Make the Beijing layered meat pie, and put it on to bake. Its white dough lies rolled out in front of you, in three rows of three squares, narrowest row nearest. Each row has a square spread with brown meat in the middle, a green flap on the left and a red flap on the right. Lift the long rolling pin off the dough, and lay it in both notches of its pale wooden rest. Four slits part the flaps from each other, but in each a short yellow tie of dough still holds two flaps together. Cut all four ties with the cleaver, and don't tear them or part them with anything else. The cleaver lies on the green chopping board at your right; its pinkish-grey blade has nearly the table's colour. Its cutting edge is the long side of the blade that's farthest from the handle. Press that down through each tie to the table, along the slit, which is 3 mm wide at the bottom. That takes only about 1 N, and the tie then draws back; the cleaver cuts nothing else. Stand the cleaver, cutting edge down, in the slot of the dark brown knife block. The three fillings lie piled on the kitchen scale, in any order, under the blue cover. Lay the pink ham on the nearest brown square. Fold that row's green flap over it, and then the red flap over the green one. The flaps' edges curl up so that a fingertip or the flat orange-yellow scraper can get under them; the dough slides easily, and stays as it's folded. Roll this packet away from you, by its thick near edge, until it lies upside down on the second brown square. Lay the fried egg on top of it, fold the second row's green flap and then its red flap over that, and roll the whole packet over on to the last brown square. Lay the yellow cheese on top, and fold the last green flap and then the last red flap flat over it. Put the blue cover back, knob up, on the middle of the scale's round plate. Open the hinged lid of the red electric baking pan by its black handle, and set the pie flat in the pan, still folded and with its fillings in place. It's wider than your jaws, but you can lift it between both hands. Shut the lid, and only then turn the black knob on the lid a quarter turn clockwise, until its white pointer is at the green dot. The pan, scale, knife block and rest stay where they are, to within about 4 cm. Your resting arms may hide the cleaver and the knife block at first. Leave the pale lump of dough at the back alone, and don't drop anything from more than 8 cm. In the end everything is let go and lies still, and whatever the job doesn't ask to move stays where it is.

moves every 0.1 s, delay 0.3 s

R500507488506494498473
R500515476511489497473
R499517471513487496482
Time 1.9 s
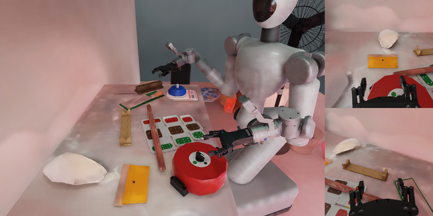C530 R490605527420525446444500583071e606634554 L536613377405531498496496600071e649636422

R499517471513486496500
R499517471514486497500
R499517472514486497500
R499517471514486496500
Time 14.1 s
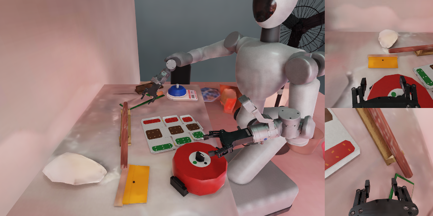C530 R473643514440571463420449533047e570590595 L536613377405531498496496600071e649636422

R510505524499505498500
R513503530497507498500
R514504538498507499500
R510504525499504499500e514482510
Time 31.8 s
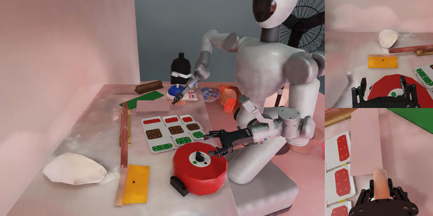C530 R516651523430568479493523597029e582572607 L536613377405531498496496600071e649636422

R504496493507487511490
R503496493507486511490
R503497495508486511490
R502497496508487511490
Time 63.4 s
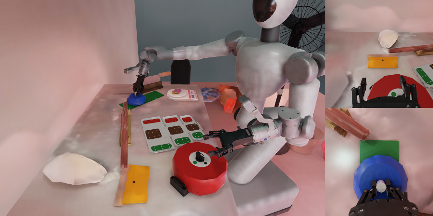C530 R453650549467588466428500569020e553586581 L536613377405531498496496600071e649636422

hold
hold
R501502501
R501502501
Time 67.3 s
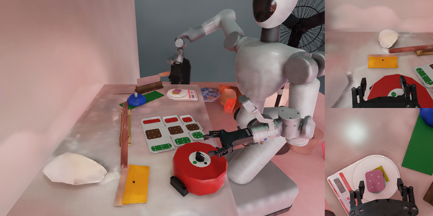C530 R522637571484593466411501545069e601538608 L536613377405531498496496600071e649636422

R506500501
R505500501
R503500500
hold
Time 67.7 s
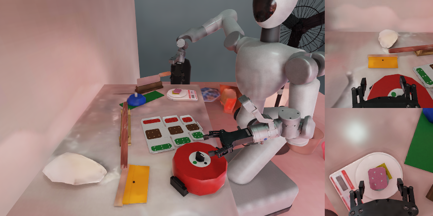C530 R524638572484593466411501545069e604538608 L536613377405531498496496600071e649636422

hold
hold
hold
hold
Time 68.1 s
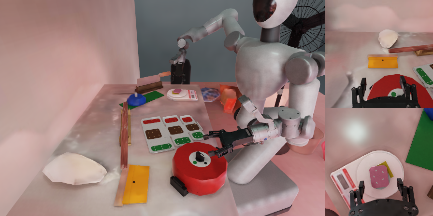C530 R525638572484593466411501545069e604538608 L536613377405531498496496600071e649636422

hold
R500513499501498500500
R500523498501496500500
R502525496500496498500
R502520498501497499500
R501516498501497499500
R502511499
R501509499
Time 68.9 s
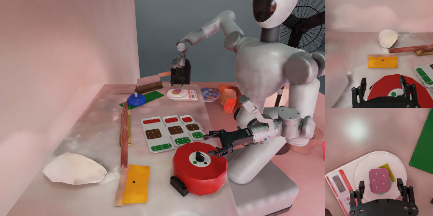C530 R525645571485593466409501541069e601541609 L536613377405531498496496600071e649636422

R500509500
R501509500
R501508500
R501508501
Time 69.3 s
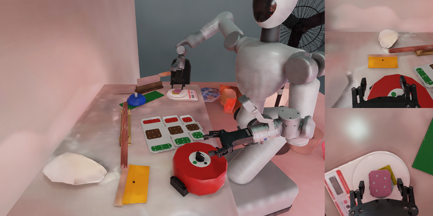C530 R525649571487593466408501539069e599543609 L536613377405531498496496600071e649636422

R501508500
R501507500
R501504500
R500502501
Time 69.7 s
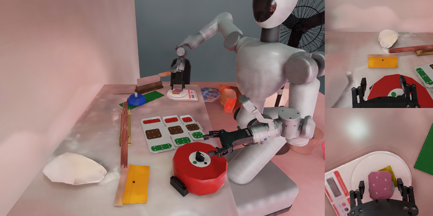C530 R525652571487593466408501539069e598544609 L536613377405531498496496600071e649636422

R500502501500499500471
R501502500500499500471
R502501500500500500481
R501501500500500499492
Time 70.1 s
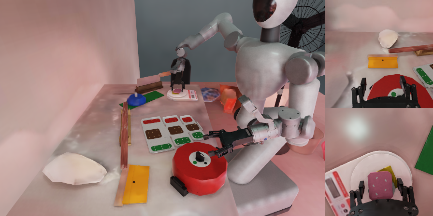C530 R525653571487593466408501539065e597545609 L536613377405531498496496600071e649636422

R501501500500500499492e501504501
R500501500501500500492
hold
hold
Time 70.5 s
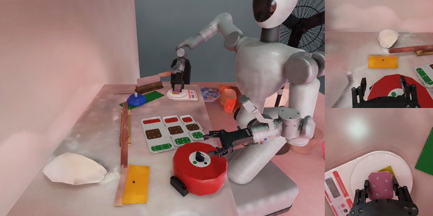C530 R525653571487593466408501539049e598545609 L536613377405531498496496600071e649636422

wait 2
R502488493 L498501504497505497500
R503475485 L496502507495510493500
R500474485499499501490 L496501505495510494500
R501485478499496501490 L495500504495509494500
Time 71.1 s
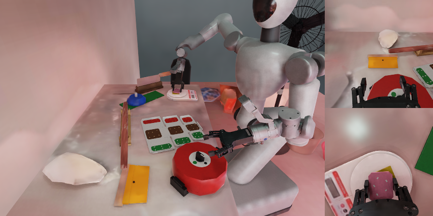C530 R526653570487593467408501539049e598545610 L536613377405531499497496600071e649635421

R504493469500494500490 L495501506495510493500
R505496465500493500490 L495501506495510494500
R504498465499493500490 L496501505495509494500
R504500464499493500490 L496501506495510494500
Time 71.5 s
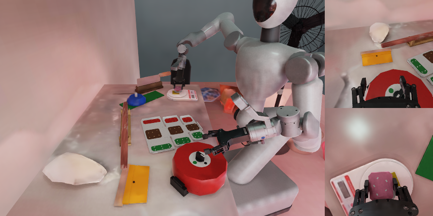C530 R527645563488593466407501536049e600544609 L534614380409541510512503599071e650631409

R505501463499493501490 L495501506495510494500
R503500475499495501490 L497500503496506496500
R503500475500495500490 L497500503496506497500
R504501469500494500490 L496501505496508495500e500478473
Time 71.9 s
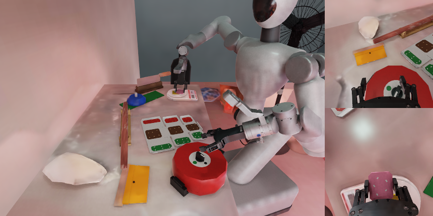C530 R529645549492593465404501527049e596548610 L533615383415550519526507596071e649625397

R506501461499492500490 L496501505495510494500e499472468
R503500475499495500490 L498501501495506496500
R503499474499495500490 L497501503496506496500
R504500469500494500490 L496501505496508494500
